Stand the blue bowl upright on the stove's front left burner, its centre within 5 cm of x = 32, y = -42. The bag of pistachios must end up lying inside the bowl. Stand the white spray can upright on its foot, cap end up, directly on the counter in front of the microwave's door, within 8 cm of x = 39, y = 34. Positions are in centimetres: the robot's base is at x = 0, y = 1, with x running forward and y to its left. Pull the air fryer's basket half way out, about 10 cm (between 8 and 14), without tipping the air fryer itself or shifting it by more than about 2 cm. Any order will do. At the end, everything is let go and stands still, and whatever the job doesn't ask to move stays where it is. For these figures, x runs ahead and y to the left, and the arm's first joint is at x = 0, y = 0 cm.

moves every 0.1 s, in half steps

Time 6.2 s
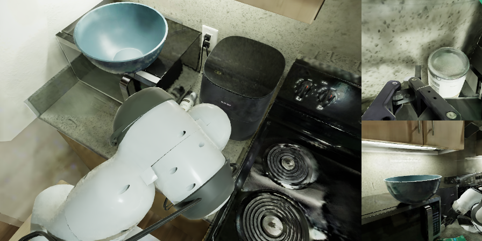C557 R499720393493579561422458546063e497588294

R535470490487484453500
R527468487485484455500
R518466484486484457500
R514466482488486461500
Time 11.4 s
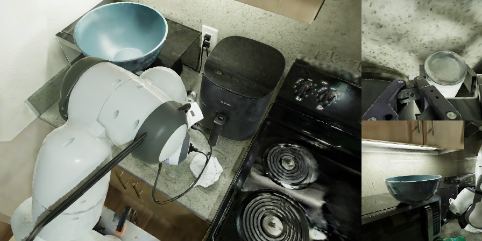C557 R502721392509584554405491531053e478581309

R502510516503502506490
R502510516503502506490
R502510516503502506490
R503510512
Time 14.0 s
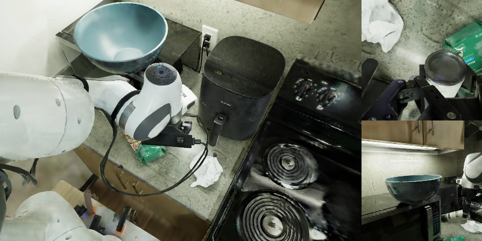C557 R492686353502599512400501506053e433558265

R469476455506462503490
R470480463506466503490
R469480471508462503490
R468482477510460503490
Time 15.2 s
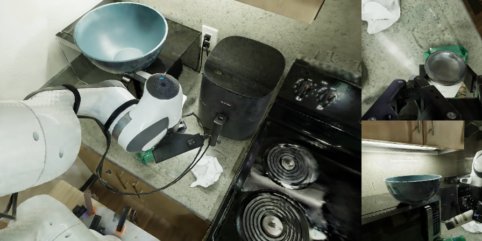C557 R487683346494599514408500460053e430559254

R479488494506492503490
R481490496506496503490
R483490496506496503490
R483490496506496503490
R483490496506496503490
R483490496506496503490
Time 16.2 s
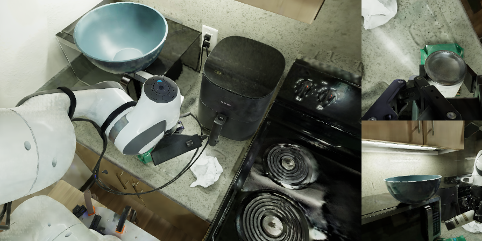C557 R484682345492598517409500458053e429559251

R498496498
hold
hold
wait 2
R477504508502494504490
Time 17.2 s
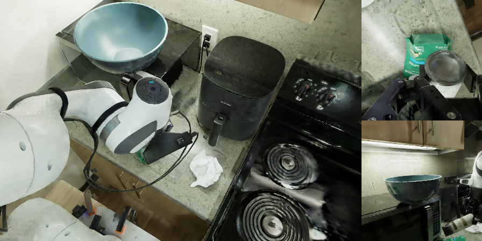C557 R473684348486597518414497449053e430560249

R418518526510476503490
R418518526510476501490
R418520528510476501490
R446516522508484499490
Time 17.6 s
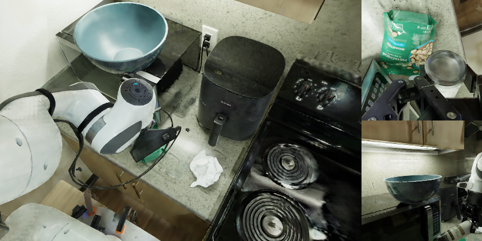C557 R459686351480596520421496438053e432560248

R446518522508484499490
R440520526508482499490
R427524529508478501490
R446522526506484499490
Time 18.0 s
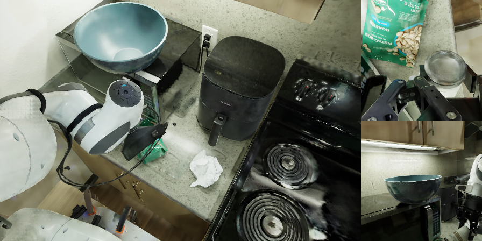C557 R449687354475594522428497430053e435559248

R446528526506484499490
R443534530506484499490
R431540533508482501490
R450534527504486500490
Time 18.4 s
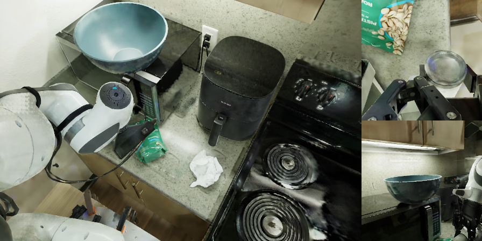C557 R438690356470593523435498424053e438559252

R451542529504488502490
R449546537506488503490
R444552544509488505490
R442564546507488505490
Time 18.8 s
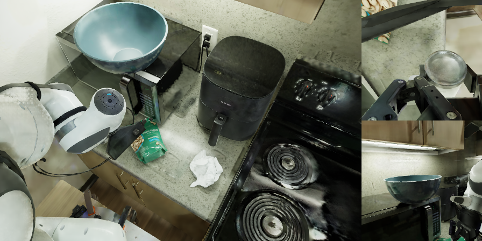C557 R428694359464590525440498420053e440558260

R445574548507490505490
R460572544504492504490
R462578546504494504490
R463582548505494506490
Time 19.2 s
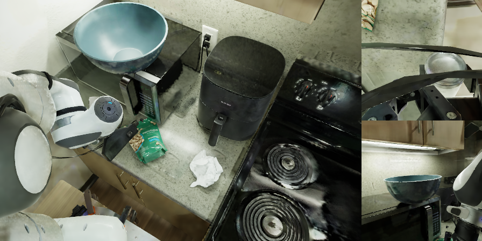C557 R419702362457586527444498417053e439558274

R476568541
R476570539500496502490
R471570535502496502490
R469570533
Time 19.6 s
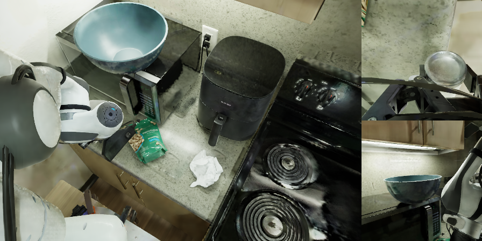C557 R414709366454584528446499416053e437561287

R469574527500496502490
R476572523
R482568518
R487558513
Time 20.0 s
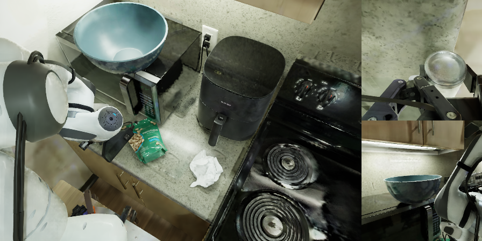C557 R411717369452583529447499415053e436564296

R489550511
R491538507
R492528505
R494522503496500498523
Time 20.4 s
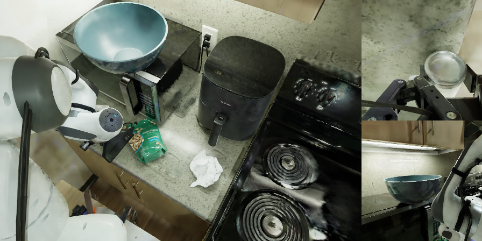C557 R410720370452583529447499415053e435566300

R494520501496500498523
R496518500496500498523
R496520498496500498517
R496520496491502491508
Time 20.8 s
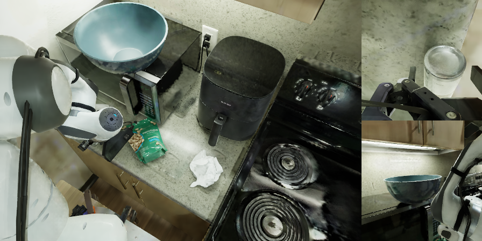C557 R410719371452583529448499415076e435566300

R494520497488502483500
R492520499481502470500
R490518499474502458500
R488516501474504456500
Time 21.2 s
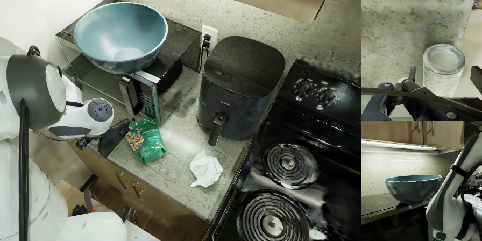C557 R409719371462590522448499414076e433566300

R488514505480504462500
R490516505482506466500
R500518500485508469500
R506520497485508467500
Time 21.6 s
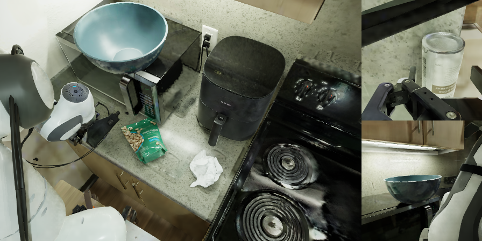C557 R406718373476596514449500414076e429566299

R510520495487508471500
R502520496484506465500
R498520496480506460500
R494520501475506454500
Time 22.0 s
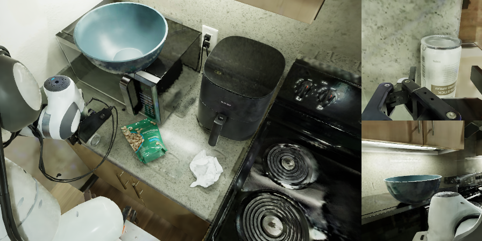C557 R406718372492600506448501414076e424566297

R491522511477506450500
R492524521477506448500
R497530526478506444500
R501532528478504444500
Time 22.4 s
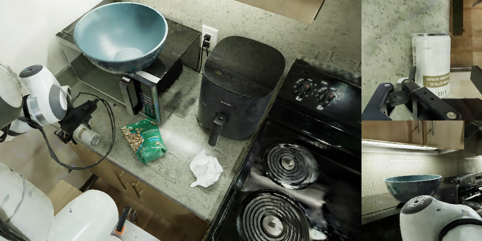C557 R402718371513599492447500415076e416569297

R505532530485504455500
R505534530485502455500
R507532527485502453500
R509530525488502461500
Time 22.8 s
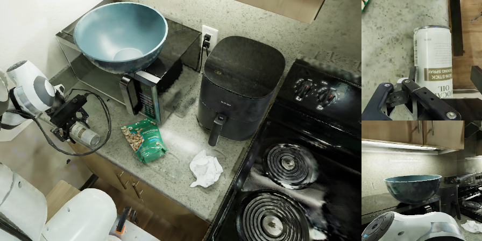C557 R401719372530594483447501415076e408575301

R505528526490502463500
R506528523492502465500
R508526521495502470500
R508526519498500478500
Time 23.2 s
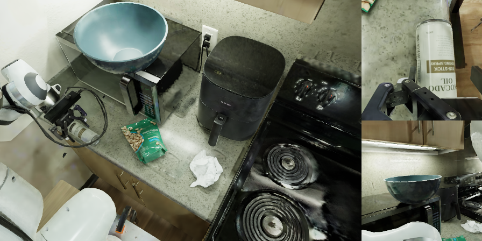C557 R400719374540589478447503415076e402580304

R512524515500500484500
R513522511503500486500
R513520509503500488500
R513518509503500488500
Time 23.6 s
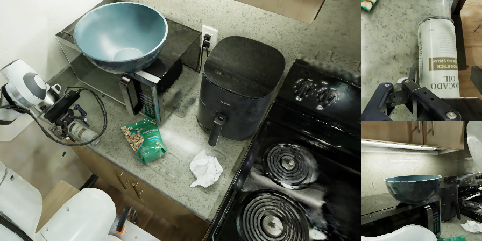C557 R401720374542588478447503415076e400581305

R511518507503500488500
R511518507503502488500
R511518507503502490500
R511520507501500490500
R511520507501500490500
R511520507501500490500
R511520507501500490500
R511520507501500490500
R511524507501500490500
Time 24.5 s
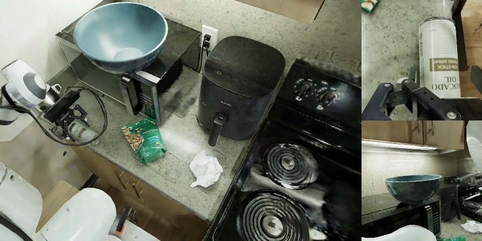C557 R401720375543588478447504415076e400582305

R509530507501500490500
R505526506501502494500
R500518504
R498512504502500496460
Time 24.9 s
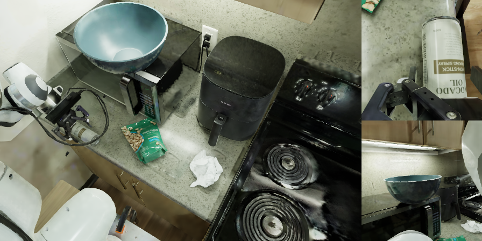C557 R402722375545587478447506415075e399583306

R496510502502500498460
R496510502502500498460
R496510502502500498460
R496510500502500498460
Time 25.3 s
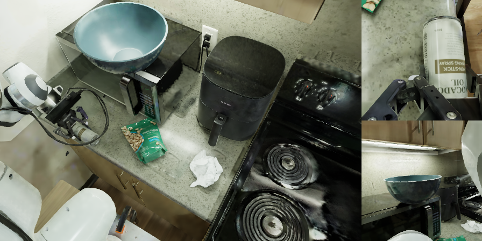C557 R402722375545587478447506415053e399584306

R496510500502500498460
R496510500502500498460
R496510500
R496510500
R494510501
R494510501
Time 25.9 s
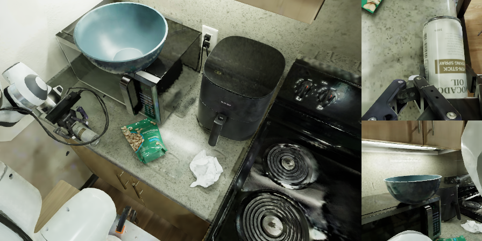C557 R403722375545586478447506415053e399584306

R496510500
R496510498
R496510498
R496510498
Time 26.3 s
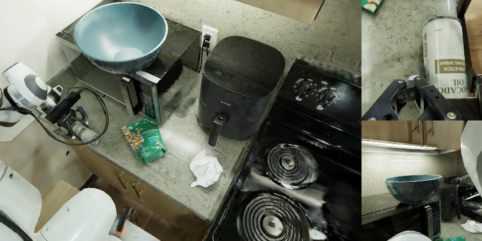C557 R402722375546586478447507415053e399583306

R492492499505500508490
R490474499509500513490
R486454499517500526490
R487434495524502540490
R497428486527502548490
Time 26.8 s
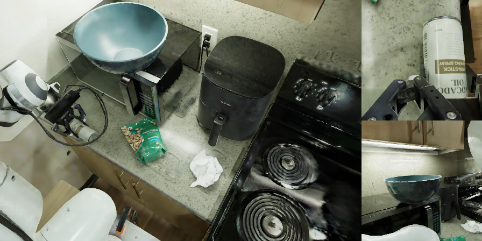C557 R399720379537592486447509416053e403579304

R506428479527502554490
R514434475528500556490
R515442472528496556490
R511446471528496556490
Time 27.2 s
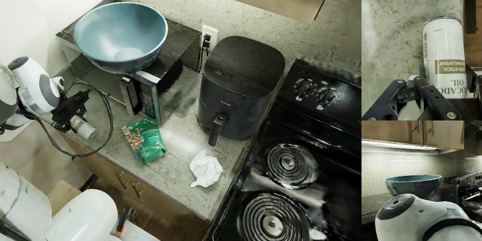C557 R400713380515599501445509417053e416569298

R507448471528496556490
R505450473528494556490
R508452479529494553490
R511456485527494546490
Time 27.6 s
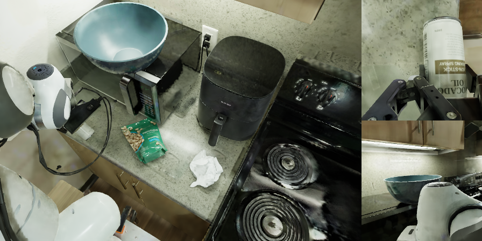C557 R398709378488599513443504418053e425564293

R517462488526496536490
R521466492525496530490
R521470494523496524490
R524470500525496528490
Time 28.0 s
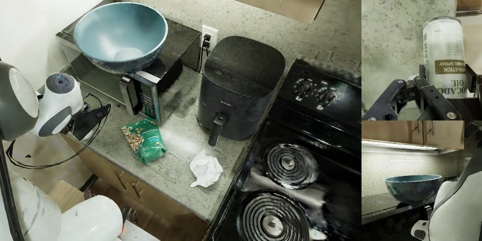C557 R398707377472594521443501418053e428563291

R524472502527496529490
R521470508525496528490
R520472514527496531490
R518472518530498537490
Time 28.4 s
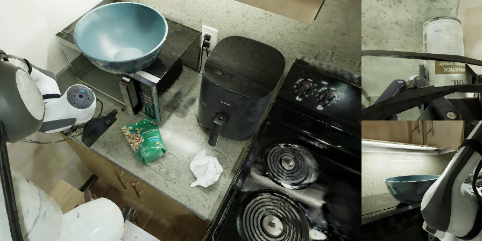C557 R399707377458586529444500417053e430563291

R518474520532498541490
R524476522534500539490
R530482517532500535490
R529490511529502531490
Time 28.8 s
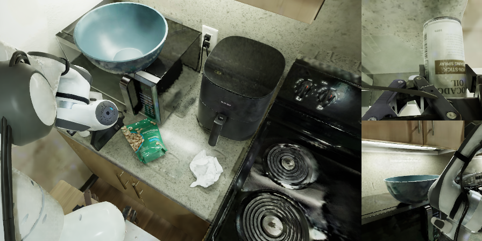C557 R399705381440570539445498417053e433563294

R527494505525502528490
R524496504523502526490
R524498504520502522490
R524500504520504518490
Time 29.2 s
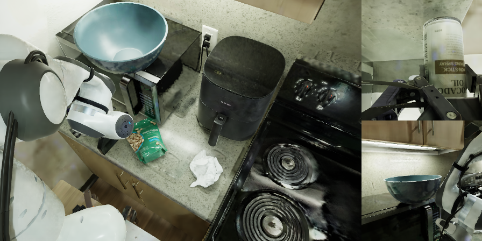C557 R400705382430557543446497416053e435565298

R524506502517504512490
R522510500513504507490
R522512500510506503490
R520512502510506499490
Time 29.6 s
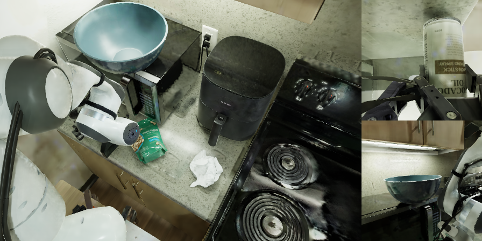C557 R400707381427551544446496416053e435567303

R520510504510506499490
R521512506510506497490
R523506508510506497490e488504505
R523502508510504497490e490502501
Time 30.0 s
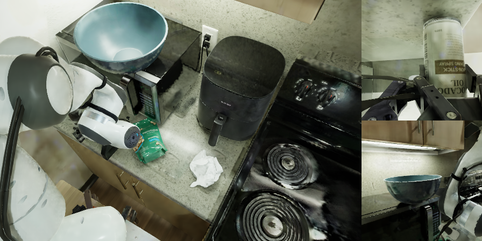C557 R400710381426550545446496416053e434569305

R521498508508504495490
R517496508508504495490
R517494506508504495490
R517494506508504495490
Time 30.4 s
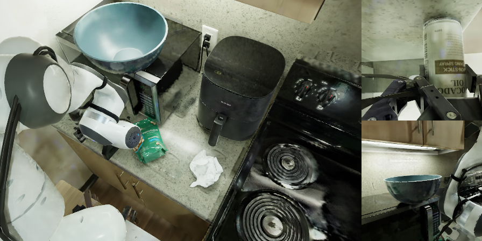C557 R400710381426550545446496416053e433569305

R517494506508504495490
R517494506508504495490
R517494506508504495490
R517494504508504495490
R514496503506504495490
R510496499
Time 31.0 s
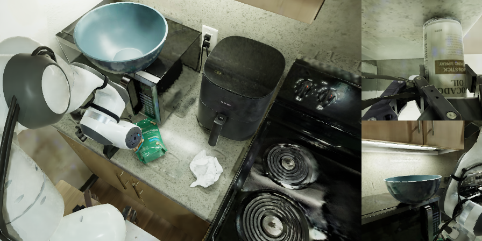C557 R402710382427550547445499416053e433569305

R506496497
R506496495
R506498495
R506498497
R508498497
R508498495
R508498495
R506498495
R506498495
R506498495502502498529
R508496495502502498529
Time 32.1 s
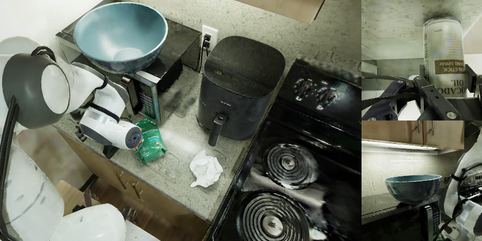C557 R402710382427550547445499417057e433569305

R508496495502502498529
R506498495502502498522
R522484482502502500512
R539472470
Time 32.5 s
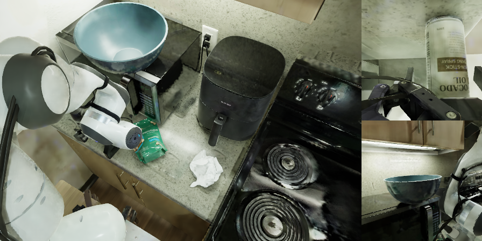C557 R403709383428550548444499417082e433568304

R561442450499500494500
R578414432499500492500
R562376435494504479500
R541346444491508467500
